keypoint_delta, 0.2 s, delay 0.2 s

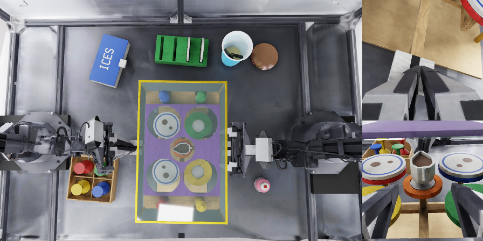R 68 704 -15, -100 6 2, 2 0 100, 54. L -157 777 -19, 86 51 -6, 15 -36 -92, 0. Camera 865, -1 100 9, 100 1 0

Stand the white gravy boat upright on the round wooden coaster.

R464499497501501495500501504
